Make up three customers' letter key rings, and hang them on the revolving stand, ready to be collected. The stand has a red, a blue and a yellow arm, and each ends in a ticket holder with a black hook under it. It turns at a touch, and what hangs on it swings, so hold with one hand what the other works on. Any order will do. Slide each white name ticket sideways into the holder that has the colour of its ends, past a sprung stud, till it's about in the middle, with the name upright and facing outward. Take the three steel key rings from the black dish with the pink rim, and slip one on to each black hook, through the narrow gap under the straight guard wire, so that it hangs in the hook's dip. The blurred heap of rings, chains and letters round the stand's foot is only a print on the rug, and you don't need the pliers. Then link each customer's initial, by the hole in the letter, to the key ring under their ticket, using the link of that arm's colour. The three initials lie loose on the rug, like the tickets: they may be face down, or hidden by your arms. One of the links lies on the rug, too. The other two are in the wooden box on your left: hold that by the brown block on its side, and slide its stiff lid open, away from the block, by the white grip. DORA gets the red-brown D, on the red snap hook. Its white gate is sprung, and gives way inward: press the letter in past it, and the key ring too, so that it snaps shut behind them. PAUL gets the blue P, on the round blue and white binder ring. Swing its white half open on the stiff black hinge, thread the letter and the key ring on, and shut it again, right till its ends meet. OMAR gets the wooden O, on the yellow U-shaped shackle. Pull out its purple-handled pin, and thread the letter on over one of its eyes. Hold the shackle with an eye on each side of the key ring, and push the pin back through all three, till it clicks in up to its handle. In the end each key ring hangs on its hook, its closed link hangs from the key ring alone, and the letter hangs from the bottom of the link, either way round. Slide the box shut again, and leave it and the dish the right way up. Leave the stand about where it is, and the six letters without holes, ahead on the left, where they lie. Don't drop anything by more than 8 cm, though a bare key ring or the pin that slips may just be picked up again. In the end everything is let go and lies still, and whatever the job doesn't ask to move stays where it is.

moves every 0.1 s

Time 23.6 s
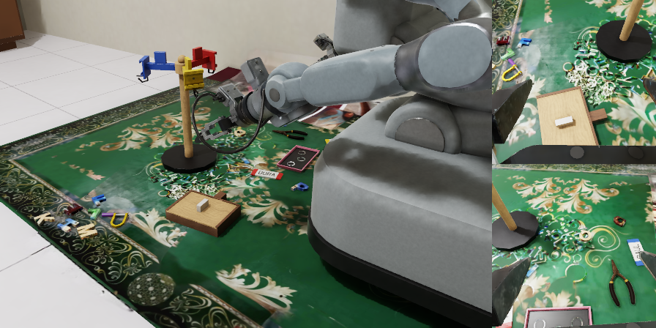C528 R537616594427555540548500588102e671543530 L480620506443561554569501572101e578543402

L502501507501502500500e496503500
L507504526504508500500e484510499
L514508549507517500500e466519498
L522513564508524500500e448525498
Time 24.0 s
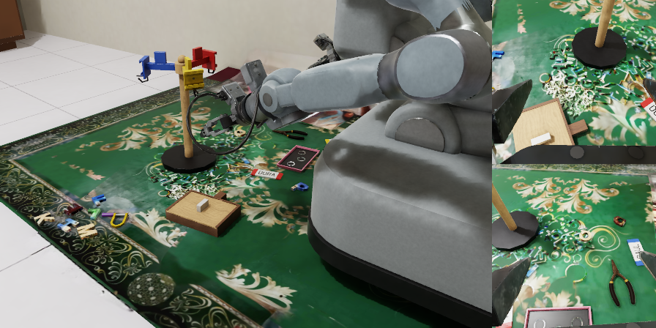C528 R537616594427555540548500588102e671543530 L484622520453557568580496559101e568547401

L530517567508530501500e433526500
L535524560506535502500e422522502
L533533540502537503500e413515505
L523541514498538505500e408504507
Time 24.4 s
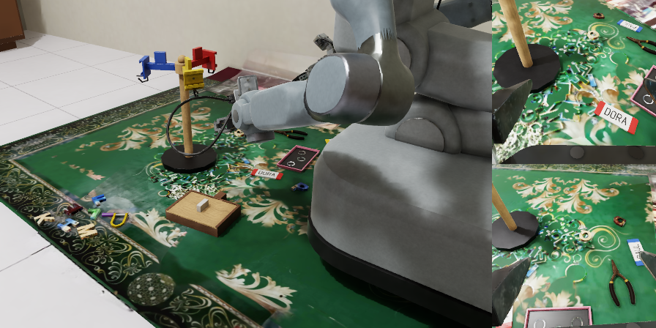C528 R537616594427555540548500588102e671543530 L498631540492550586599495512101e538554402

L507547485493537506500e409492508
L485550458488533507500e415481508
L464546437486528507500e424472507
L448537422484523507500e435466505
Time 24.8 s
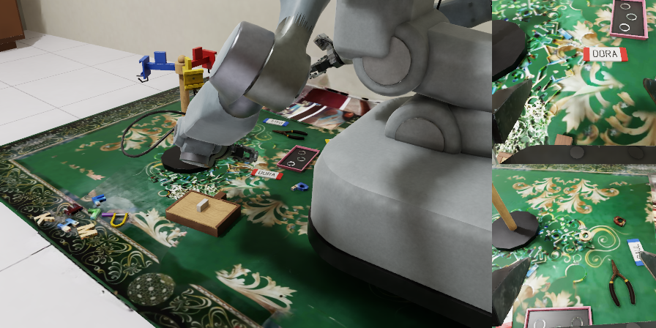C528 R537616594427555540548500588102e671543530 L492648522525563574594501467101e506547404

L439527416483518507500e448464503
L440515423485513506500e462467501
L451507438489508505500e474474500
L469502461493504503500e486483499
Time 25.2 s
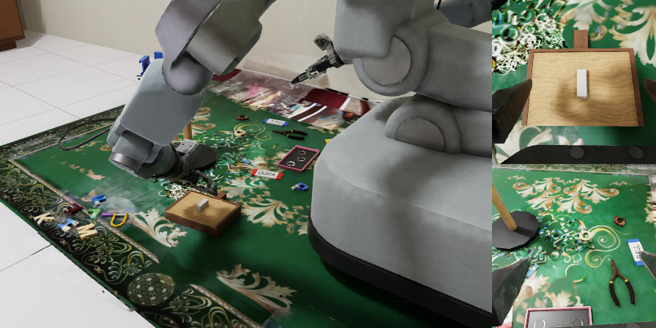C528 R537616594427555540548500588102e671543530 L472653494531577556587501451101e491535404

L488501484497501501500e495493500
L498500498
hold
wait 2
R496501497499499500500e499502501
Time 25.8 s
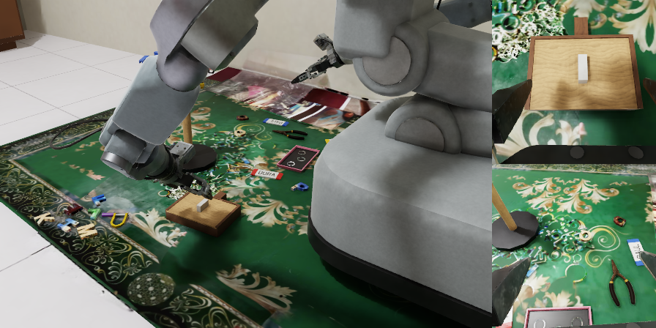C528 R537616594427556540548500588102e671544531 L470653492531578555587500450101e490533404

R485505488498497502500e494509504
R468509475496493504500e488518509
R452512460494489506500e481526514
R439512448493485507500e474533520
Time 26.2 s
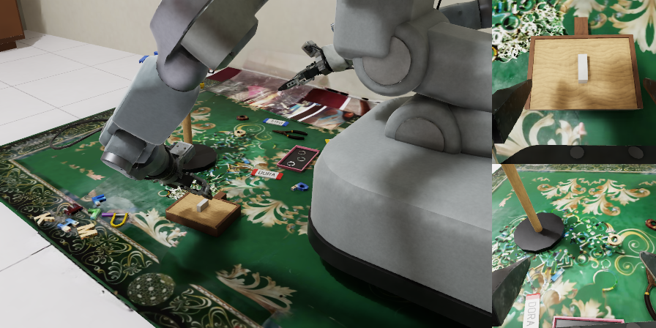C528 R523619582420553528538508592102e665551535 L470653492531578555587500450101e490533404

R430512435492481507500e467537525
R426510424493477507500e459538530
R427507414494473507500e453538535
R433506407496470507500e447535540
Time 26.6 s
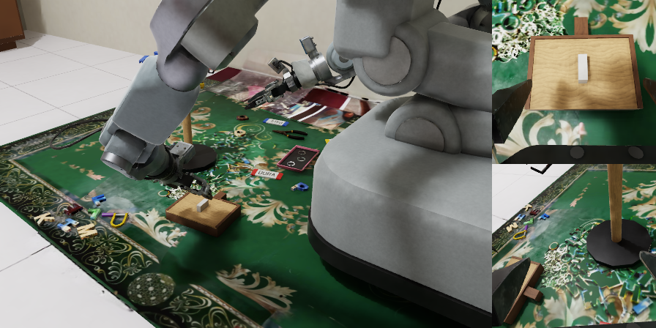C528 R494622550411545494503520598102e649565547 L470653492531578555587500450101e490533404

R443508407499469505500e442530544
R456513410502467503500e438524546
R471519418505466501500e435517548
R485528433509467499500e435508549
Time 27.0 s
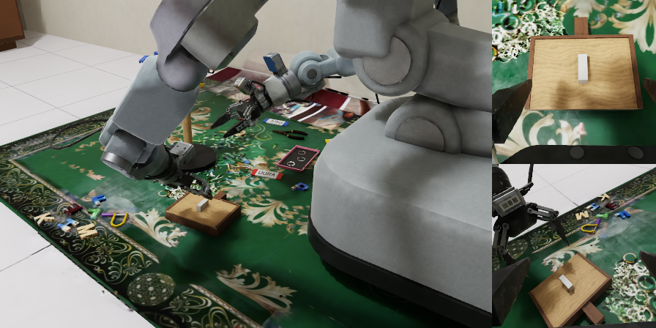C528 R479627514422543455458517589102e625574565 L470653492531578555587500450101e490533404

R496537451512468497500e436501549
R505544472515471495500e438493547
R510548495516474494500e443487543
R513549512517477494500e448483539
